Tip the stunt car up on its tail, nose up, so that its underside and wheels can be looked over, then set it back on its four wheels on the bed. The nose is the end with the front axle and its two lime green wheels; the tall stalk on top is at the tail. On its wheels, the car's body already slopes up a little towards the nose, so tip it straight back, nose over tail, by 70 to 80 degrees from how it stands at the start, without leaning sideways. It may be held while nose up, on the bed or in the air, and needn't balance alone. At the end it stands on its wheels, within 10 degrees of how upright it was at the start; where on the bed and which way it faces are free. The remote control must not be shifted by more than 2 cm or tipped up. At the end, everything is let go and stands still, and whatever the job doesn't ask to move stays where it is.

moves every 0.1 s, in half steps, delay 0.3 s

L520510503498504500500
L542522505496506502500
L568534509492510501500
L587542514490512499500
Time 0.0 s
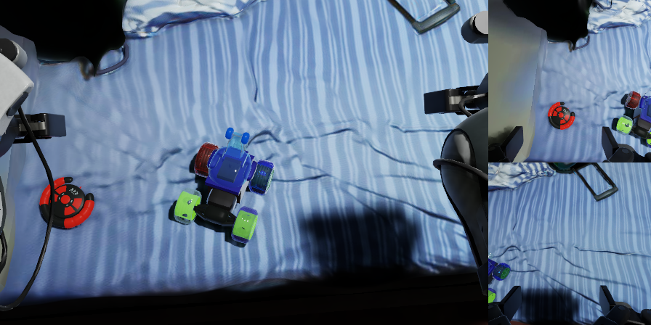C564 R574681361494589546600503508090e568635211 L421682350497589546600499508090e449636203

L597544517490514499500
L597546519490514497500
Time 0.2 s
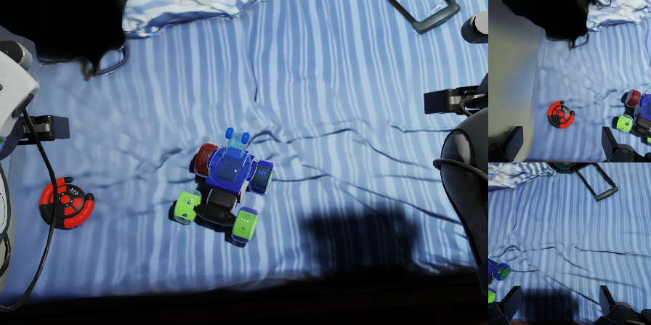C564 R574681361494589546600503508090e568635211 L423684349496589545600501507090e448636203

L597548521490512497500
L595548521490512497500
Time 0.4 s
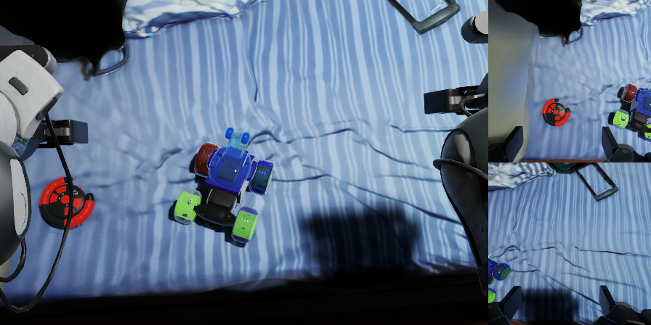C564 R574681361494589546600503508090e568635211 L429687350497590543600502503090e447635203

L595550521490512497500
L595550521490512497500
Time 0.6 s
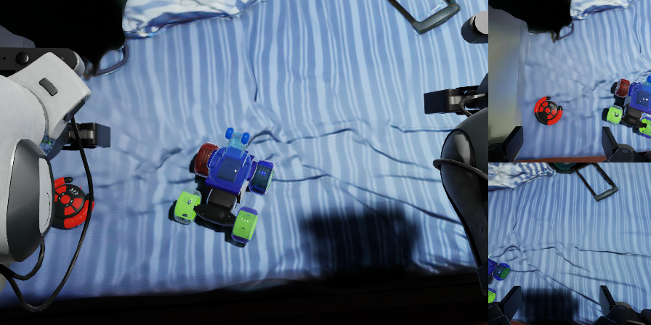C564 R574681361494589546600503508090e568635211 L436691350498592540600502499090e446634204

L595552521490512497500
L595554521488512497500
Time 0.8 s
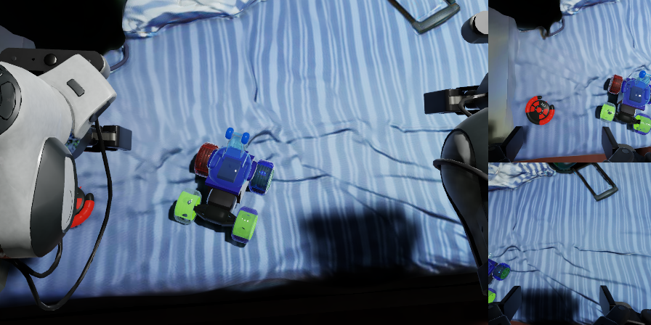C564 R574681361494589546600503508090e568635211 L442694351499593538600503496090e444631207

L595556519488512497500
L595556519488512497500
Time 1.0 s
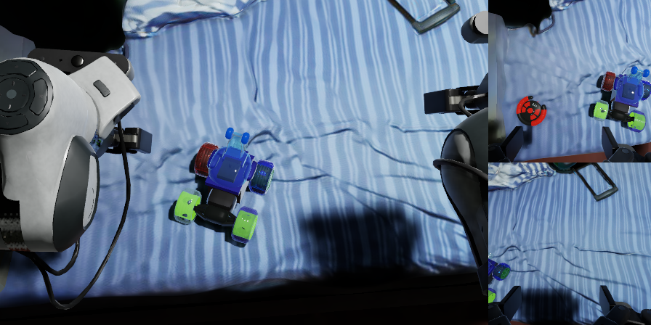C564 R574681361494589546600503508090e568635211 L448698352500593536600503492090e443629209

L593556521488512497500
L593556521488512497500
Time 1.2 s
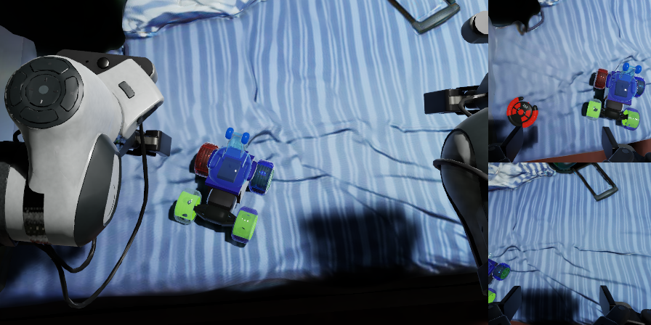C564 R574681361494589546600503508090e568635211 L454702353501594533599503489090e442625213

L593556523488512497500
L591560522488512497500
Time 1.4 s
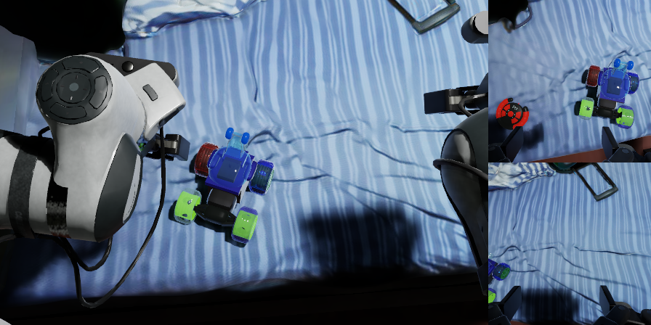C564 R574681361494589546600503508090e568635211 L460707354502595531599503485090e441622218

L589564522488512499500
L587566522486512497500
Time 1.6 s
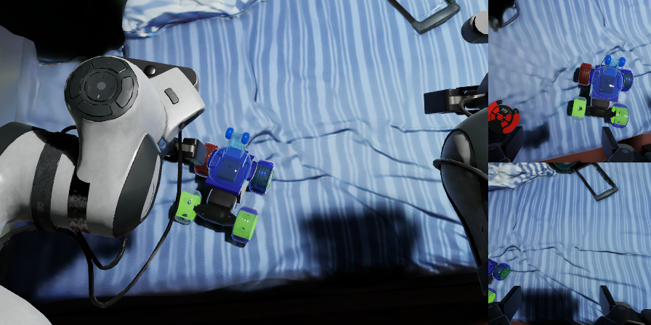C564 R574681361494589546600503508090e568635211 L466711354502596528598503482090e441619223

L581570520486510497500
L571568519488510497500
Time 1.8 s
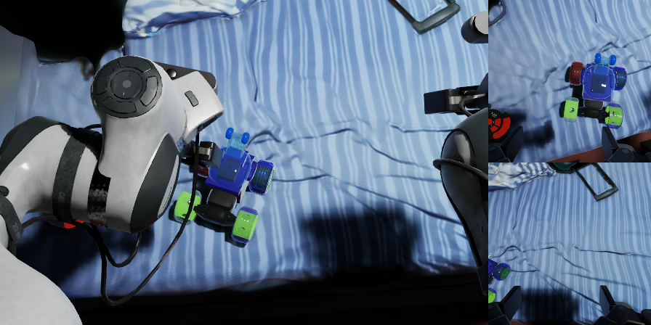C564 R574681361494589546600503508090e568635211 L471716355503597526597503478090e441616228

L561562518488508497500
L553552516490506497500
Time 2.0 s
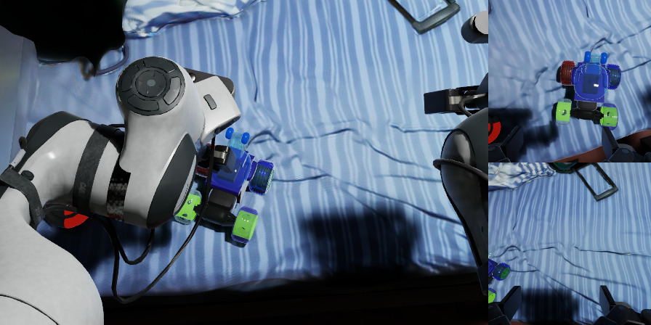C564 R574681361494589546600503508090e568635211 L476721356503597523597503474090e442613235

L545538513492504497500
L535530513494504496500
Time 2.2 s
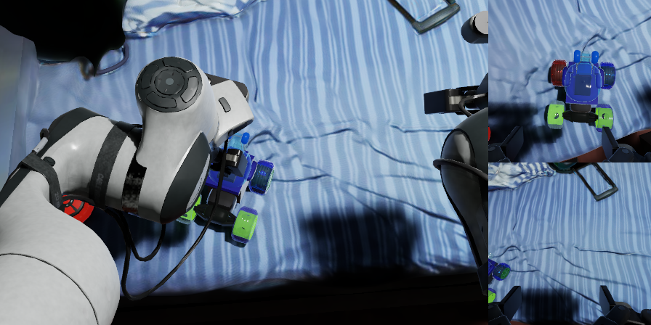C564 R574681361494589546600503508090e568635211 L480726357503598520596503471090e444611242

L529524510
L523520510498502498500
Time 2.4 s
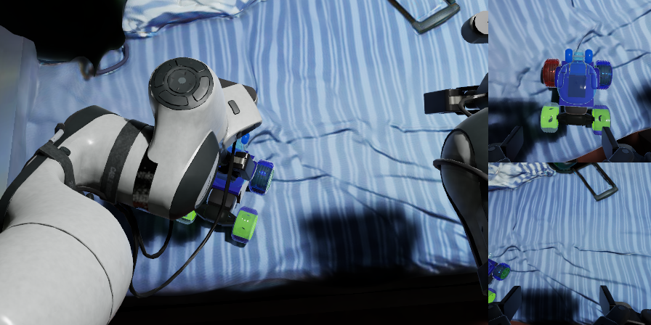C564 R574681361494589546600503508090e568635211 L483731358504598517595502470090e445609248

L522518508498504498500
L520516507
